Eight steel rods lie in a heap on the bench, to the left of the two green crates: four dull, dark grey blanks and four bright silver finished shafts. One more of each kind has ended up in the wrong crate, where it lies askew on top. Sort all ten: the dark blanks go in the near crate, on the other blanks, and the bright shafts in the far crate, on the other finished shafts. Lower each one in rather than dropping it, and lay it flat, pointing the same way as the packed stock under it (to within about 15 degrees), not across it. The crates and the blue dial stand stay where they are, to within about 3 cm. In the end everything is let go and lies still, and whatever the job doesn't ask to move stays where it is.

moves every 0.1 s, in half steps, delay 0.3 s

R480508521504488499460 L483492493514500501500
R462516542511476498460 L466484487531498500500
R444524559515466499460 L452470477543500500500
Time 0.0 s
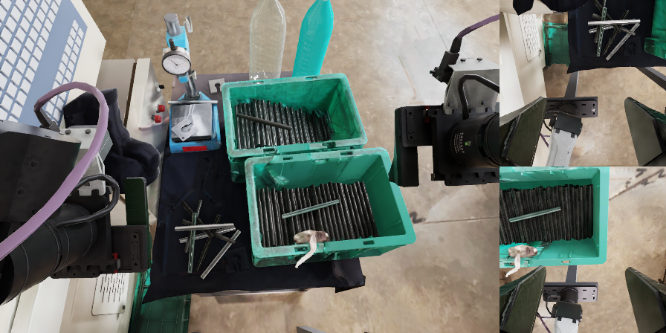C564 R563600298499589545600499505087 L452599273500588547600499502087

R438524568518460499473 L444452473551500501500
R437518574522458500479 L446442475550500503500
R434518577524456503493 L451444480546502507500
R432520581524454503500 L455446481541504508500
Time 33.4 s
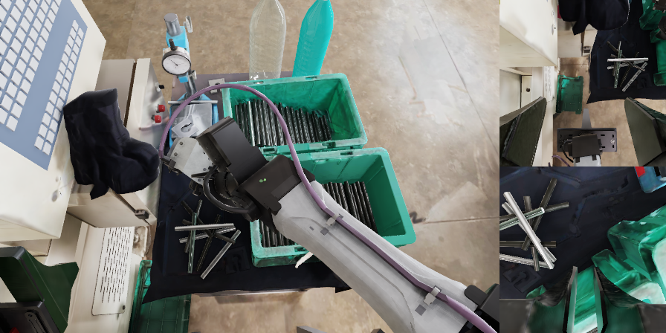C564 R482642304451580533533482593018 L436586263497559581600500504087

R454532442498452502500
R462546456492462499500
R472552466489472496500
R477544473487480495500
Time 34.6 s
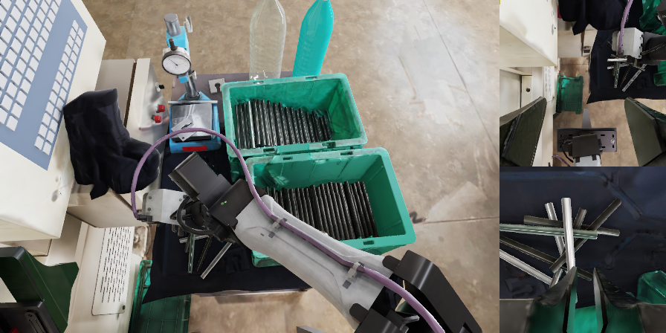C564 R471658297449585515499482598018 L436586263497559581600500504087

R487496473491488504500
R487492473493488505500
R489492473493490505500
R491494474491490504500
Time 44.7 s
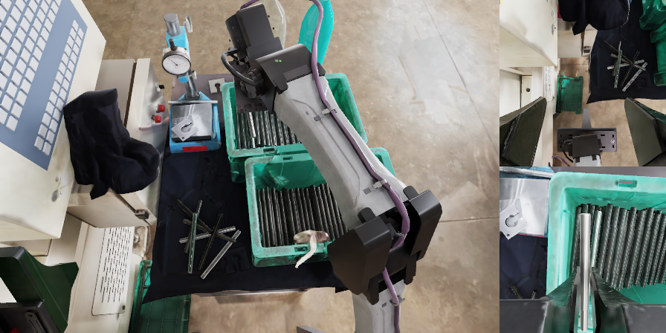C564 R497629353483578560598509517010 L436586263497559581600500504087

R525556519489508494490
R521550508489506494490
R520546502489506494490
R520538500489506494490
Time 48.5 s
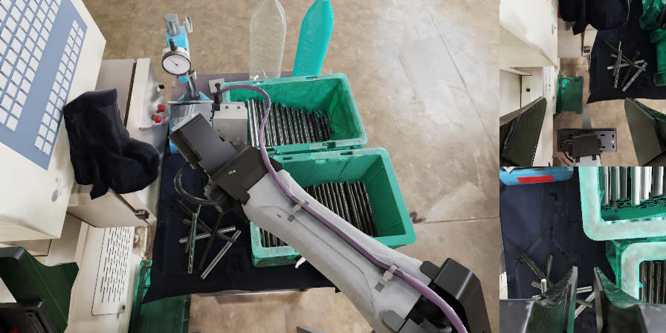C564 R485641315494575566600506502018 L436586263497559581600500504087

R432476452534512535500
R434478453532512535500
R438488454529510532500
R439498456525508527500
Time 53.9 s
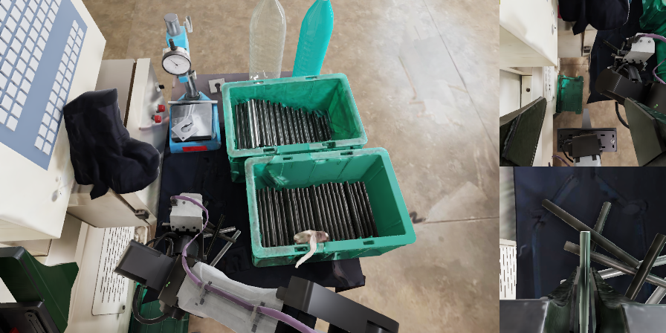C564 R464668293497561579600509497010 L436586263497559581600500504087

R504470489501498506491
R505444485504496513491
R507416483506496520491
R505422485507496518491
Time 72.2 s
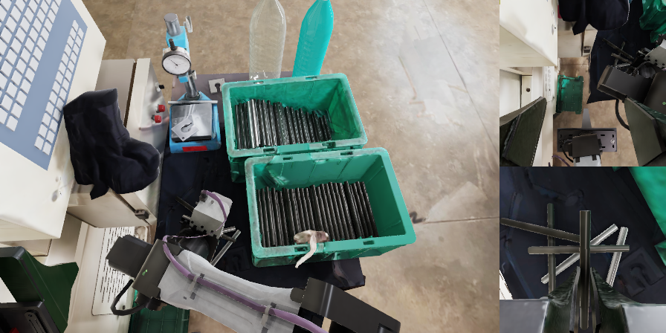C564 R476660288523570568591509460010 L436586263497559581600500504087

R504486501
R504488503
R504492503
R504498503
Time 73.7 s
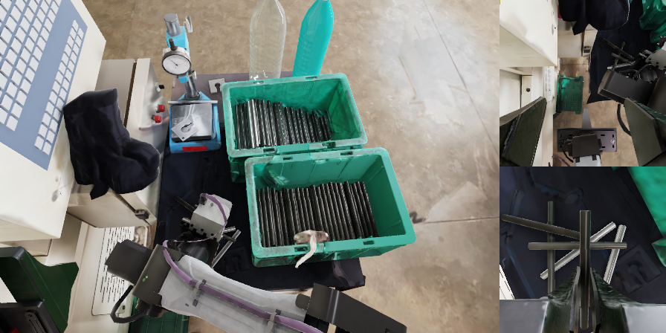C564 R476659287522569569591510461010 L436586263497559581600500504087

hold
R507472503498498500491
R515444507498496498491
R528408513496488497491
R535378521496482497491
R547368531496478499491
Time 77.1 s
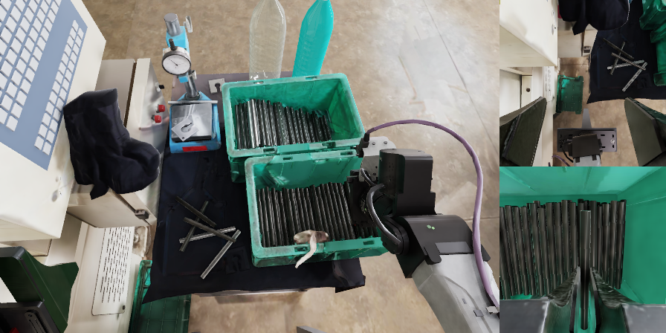C564 R553647301501581558600495506010 L436586263497559581600500504087

R485524534502492513491
R484520532504494511491
R484516532504494511491
R484516530504494511491
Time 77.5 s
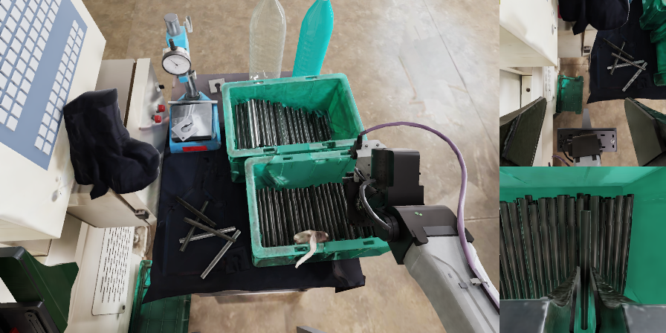C564 R554653301501585552600496506010 L436586263497559581600500504087

R482514529506494511491
R483514527506494511491
R483516525504494511491
R483516525504494511491
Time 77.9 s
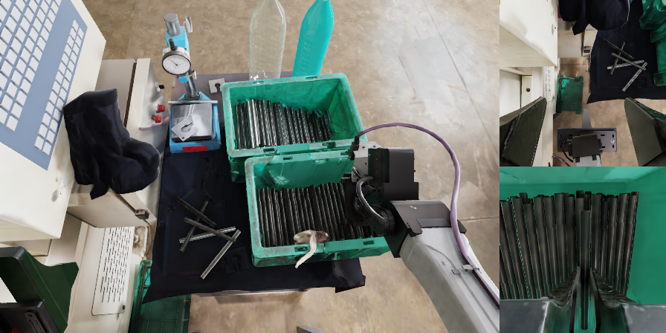C564 R554655301501587550600496506010 L436586263497559581600500504087

R483512525506494511491
R483506525508494512491
R483506525508494512491
R483506525508494512491
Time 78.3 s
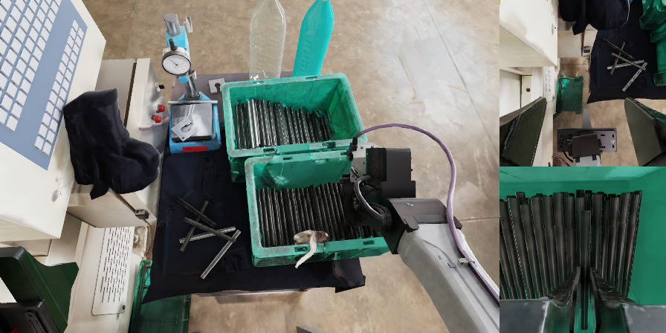C564 R554657301501588548600496506010 L436586263497559581600500504087

R483506525508494512491
R485502526508494512491
R487498524508496510491
R488498520507496507491
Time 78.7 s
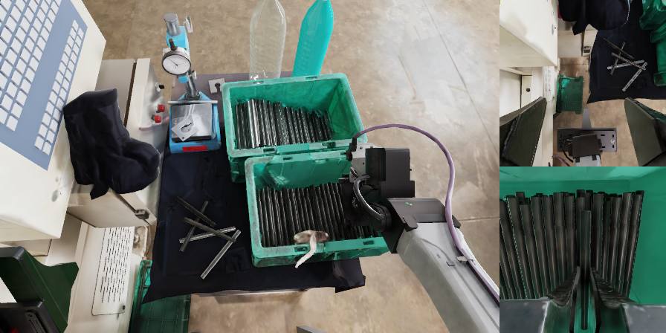C564 R553657301500588548600497507010 L436586263497559581600500504087

R489498514505496505491
R490500510503496505491
R493500507
R493500503
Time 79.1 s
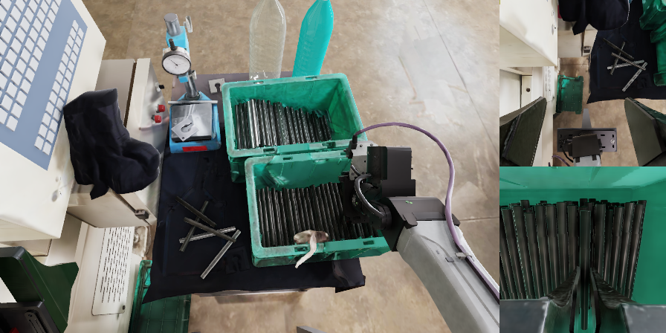C564 R553657304497586550600499508010 L436586263497559581600500504087

R494500499
R494502499
R494500499
R496502499
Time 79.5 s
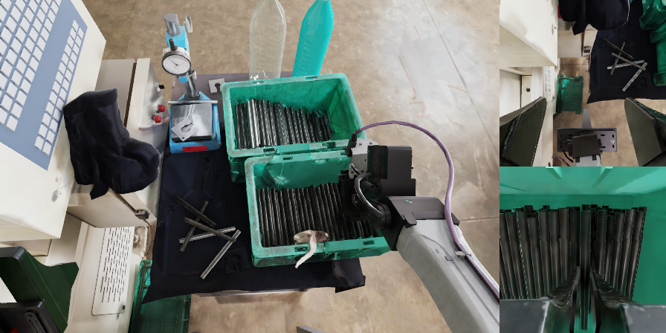C564 R553657305496586551600499509010 L436586263497559581600500504087

R498500498
R498500498
hold
hold
R498500498500502500514
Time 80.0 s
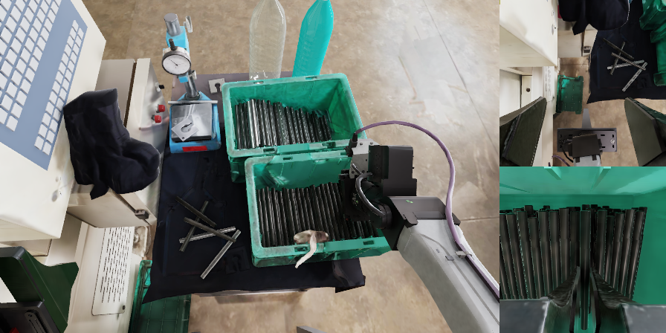C564 R553657305495586551600500509010 L436586263497559581600500504087

R498500500500502500508
R498500498500502500506
R493502497
R501502496
R507502495
R509500496
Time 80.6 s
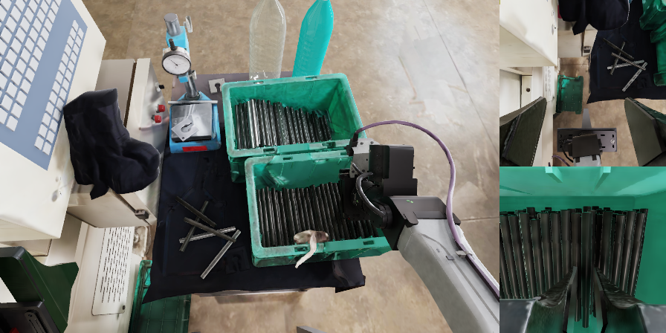C564 R551657305493585552600502509018 L436586263497559581600500504087

R509486496505502495500
R509474498509502496500
R497448495509498494500
R483422495507492493500
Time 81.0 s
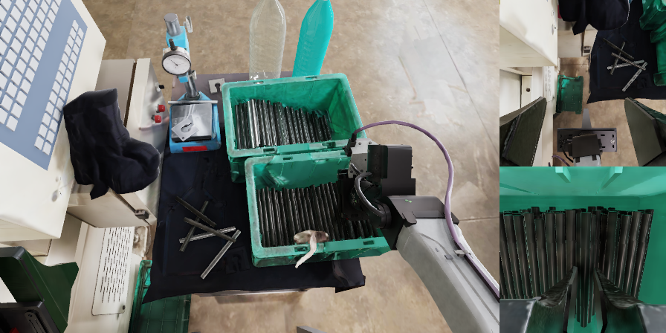C564 R551657305493585551600503509018 L436586263497559581600500504087

R457406490504484489500
R443394491505478487500
R436410482505478485500
R446426471504482480500
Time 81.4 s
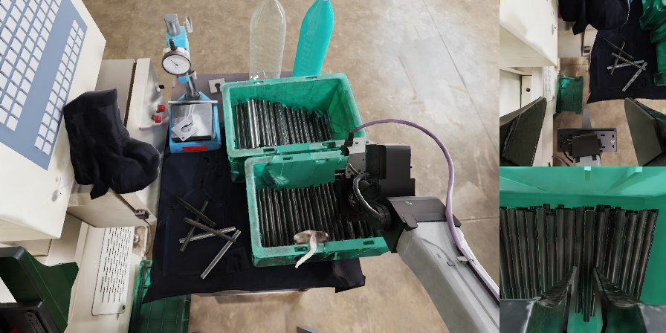C564 R546651305490585552599503515018 L436586263497559581600500504087

R455438471502486478500
R458440476506486479500
R457442482508486479500
R456450484508486477500
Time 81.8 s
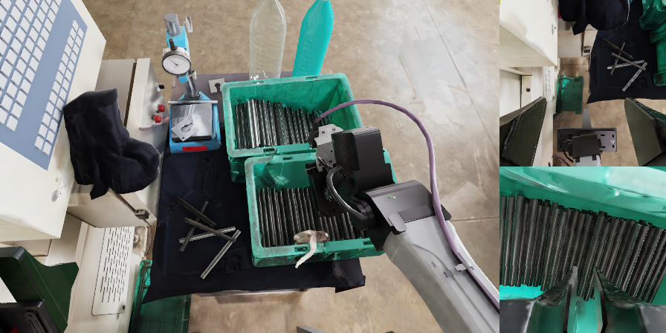C564 R529641302481585549593500536018 L436586263497559581600500504087

R454454485510484478500
R451460489510484478500
R453460489512484478500
R450462495514484480500
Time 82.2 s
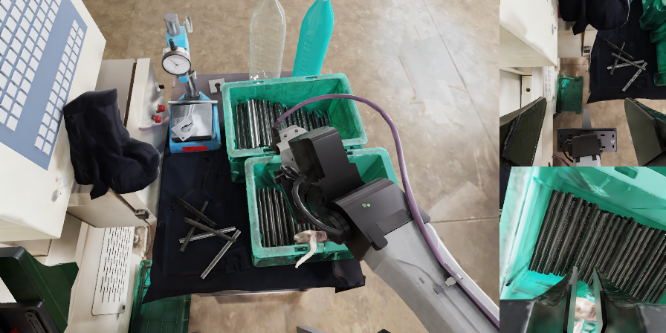C564 R515635298477585548587495550018 L436586263497559581600500504087

R448464496516484481500
R449468500517484483500
R445476502519482483500
R444482506521480486500
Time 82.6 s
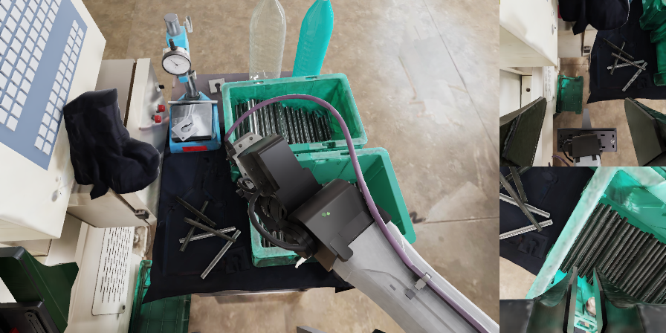C564 R503633295474585547578490561018 L436586263497559581600500504087

R439484511525478488500
R438494517528476491500
R432502524531474496500
R432510528533474498500
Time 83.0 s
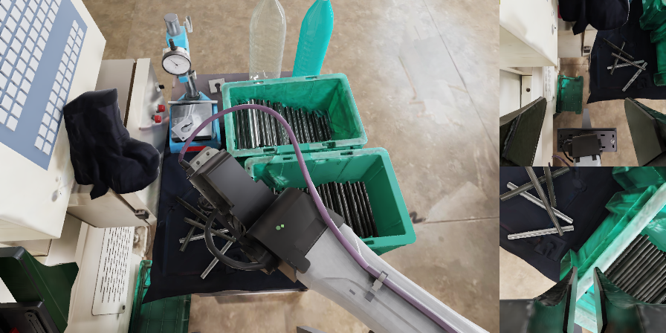C564 R492635290472586543568486572018 L436586263497559581600500504087

R440532525531474498500
R451550523529474495500
R457554524527476495500
R467554526523478494500
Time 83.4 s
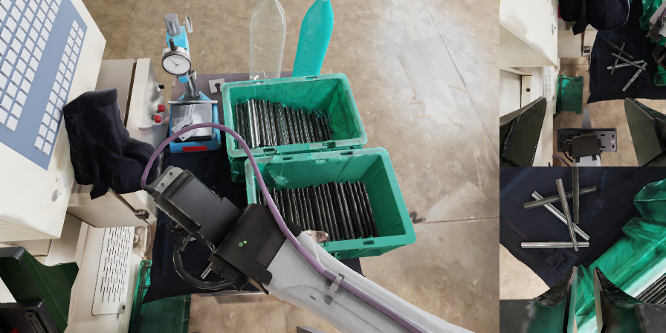C564 R480640288465583543555481581018 L436586263497559581600500504087

R476550528521482496500
R487546526517486497500
R491538525515488497500
R489516524515492499500
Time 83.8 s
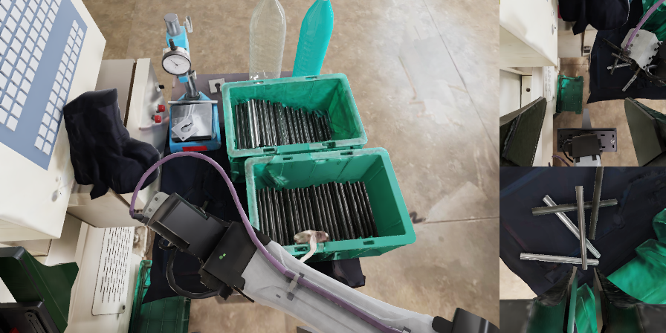C564 R476653287463583542543476587018 L436586263497559581600500504087

R497510524513496498500
R504508521511500498500
R513512519509500496500
R515512517507502493500
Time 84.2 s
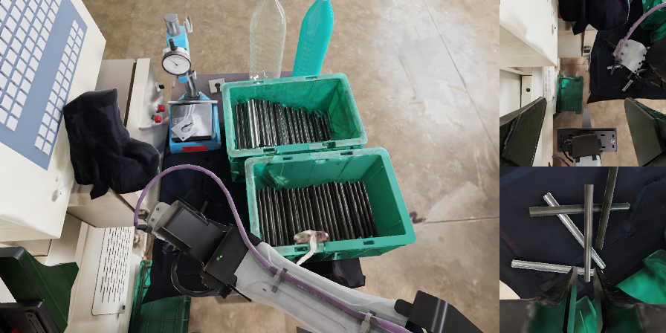C564 R475659288463583541539474588018 L436586263497559581600500504087

R515510519507502493500
R515508519509502494500
R517510519507502493500
R517510517508502491500
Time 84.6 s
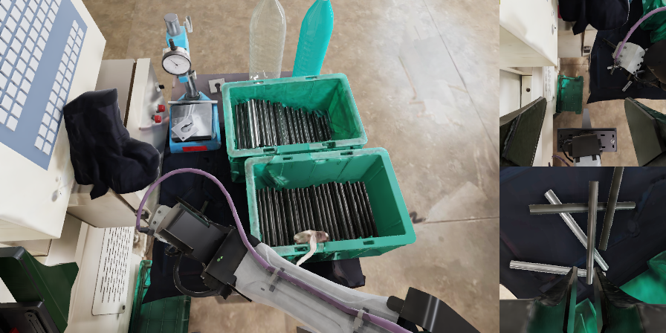C564 R476662287464584540538474589018 L436586263497559581600500504087

R513504519509502494500
R512500521509502496500
R510496520509502496500
R508494522511502498500
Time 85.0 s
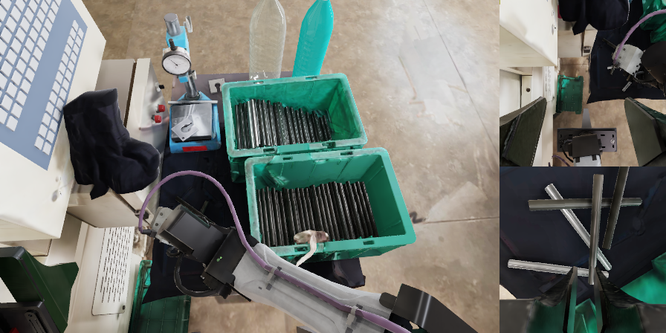C564 R477664286466586539537475589018 L436586263497559581600500504087

R508494522511502496500
R508494522511502496500
R508494520509502498500
R509496518509504498500
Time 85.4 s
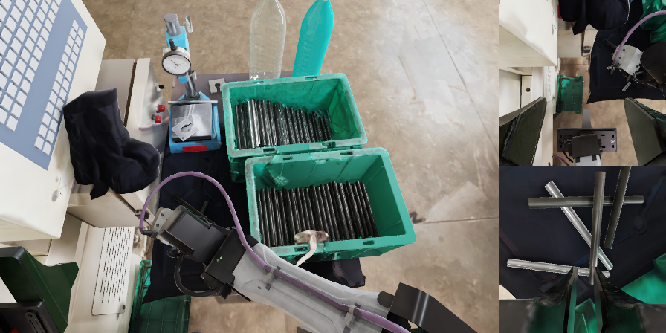C564 R477665286466586539537474589018 L436586263497559581600500504087

R509496516507504497500
R506498509504504499500
R503498505
hold
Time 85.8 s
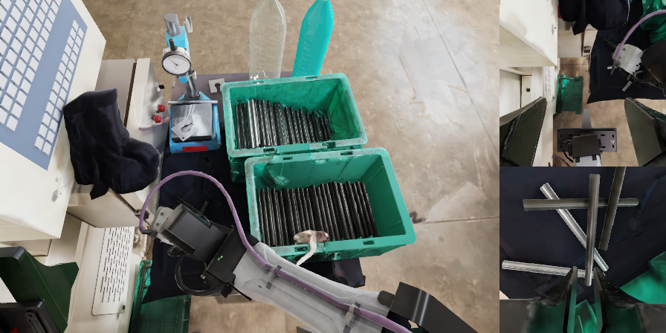C564 R478664288466585541536471589018 L436586263497559581600500504087

hold
hold
hold
R499516504497502495509
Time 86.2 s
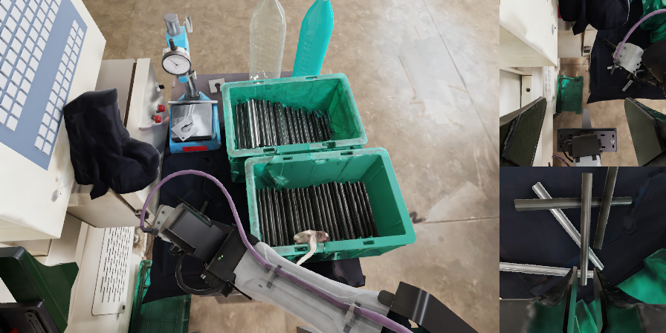C564 R478664289467584542537470588018 L436586263497559581600500504087

R500532510495502493509
R500542512494502491507
R495534515495502493500
R489516516496502497500
R483504517
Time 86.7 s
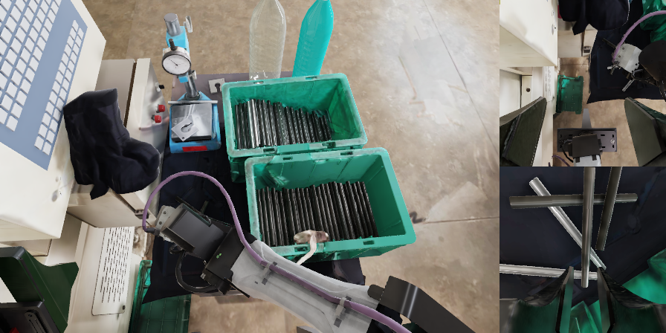C564 R480669289472587540537471588026 L436586263497559581600500504087

R481494515
R482492509
R484492507
R484492507
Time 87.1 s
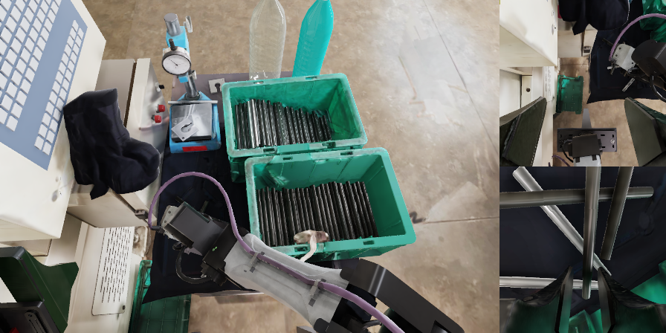C564 R480673290475589539537472589027 L436586263497559581600500504087

R484492507
R484492507
R484492507
R489492504
R494494501500500500473
R498498500498500500473
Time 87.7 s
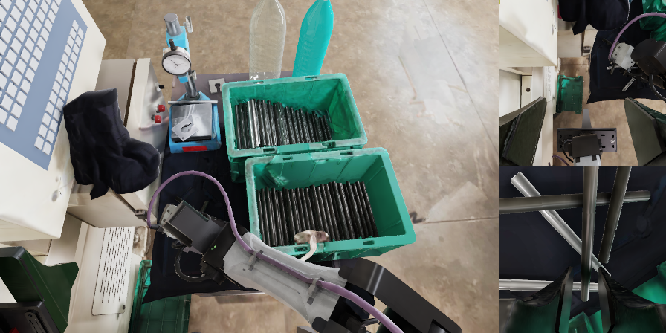C564 R479673291474588539537472588027 L436586263497559581600500504087

R498500498498500498487
R503502494498500498491
R503500494498500498491
R503500494498500498491
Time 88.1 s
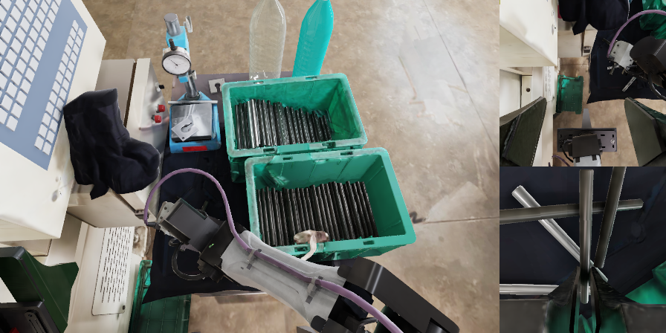C564 R478672292473588540538471588010 L436586263497559581600500504087

R502486490500498502491
R501470486503496505491
R501442482508496512491
R501416482511496518491
R501424482511496516491
R501452482506496511491
R508488481
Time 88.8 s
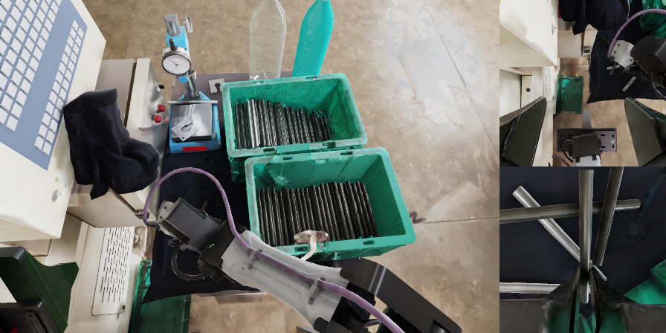C564 R478668292471586542538471588010 L436586263497559581600500504087

R512504482
R510502481
R509500483
R505496487
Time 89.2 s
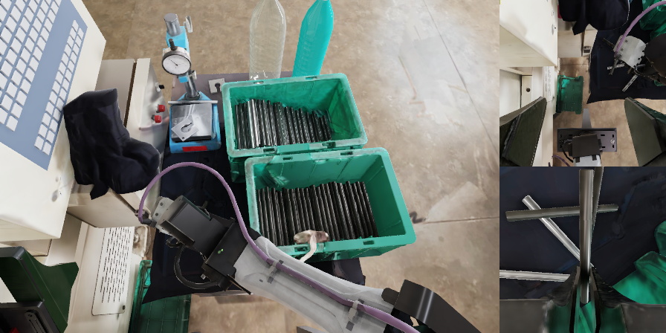C564 R477662292466583544539470587010 L436586263497559581600500504087

R500490492
R497488495
R498494498
hold
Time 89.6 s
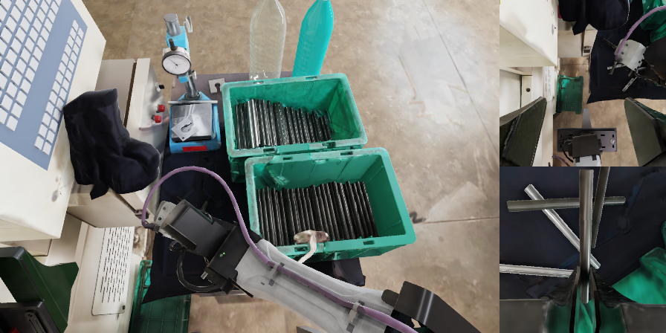C564 R478662290466583544538470587010 L436586263497559581600500504087

R502504500
hold
hold
hold
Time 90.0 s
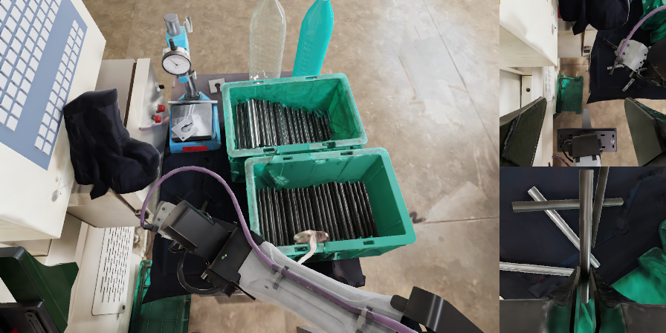C564 R478661290465583544538470587010 L436586263497559581600500504087

R506472503498510500491
R509442504496518501491
R516406511495532503491
R519374520496544509491
R534366527496552509491
R554378527493558507491
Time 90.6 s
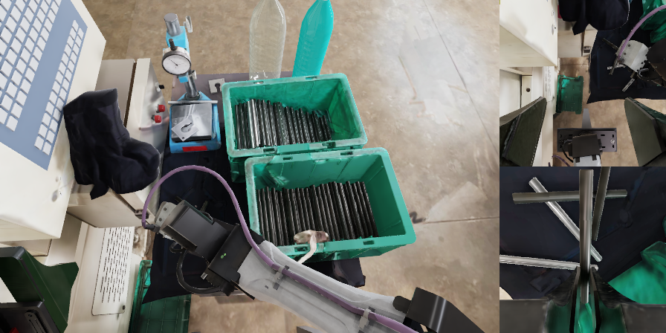C564 R479658288469585541541473587010 L436586263497559581600500504087

R586402531491564504491
R607418535489566504491
R618444533493560505491
R612460531497554507491
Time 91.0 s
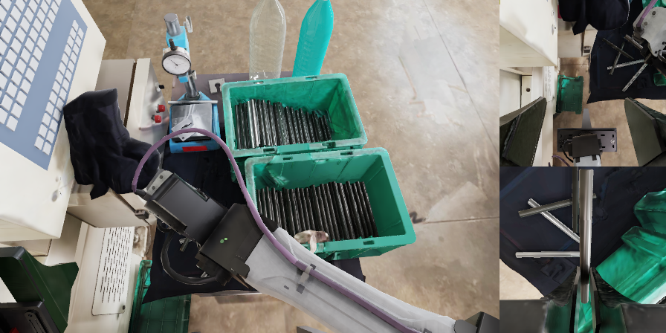C564 R481638292471584546561479576010 L436586263497559581600500504087

R600476529500546508491
R597494525501542506491
R597510525499540506491
R595514524499538508491
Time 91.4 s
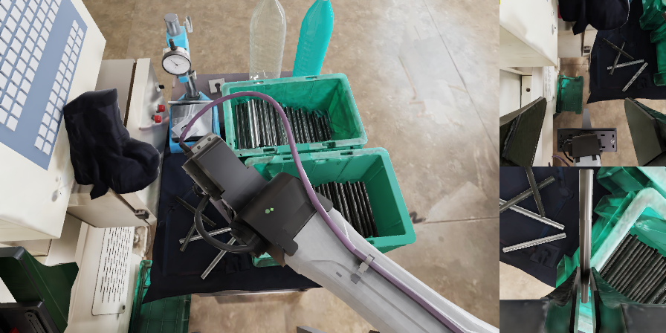C564 R498630297480584550581485557010 L436586263497559581600500504087

R591512523500538510491
R585510522504536513491
R579508525507534516491
R576510520509532516491
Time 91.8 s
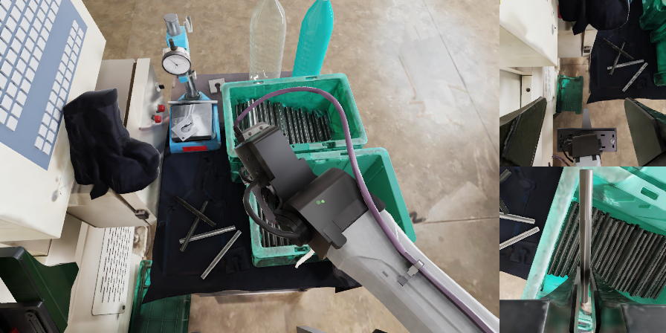C564 R514633299489585551590487541010 L436586263497559581600500504087

R574510520509530518491
R572510516509526516491
R569516513507520516491
R565524510506512513491
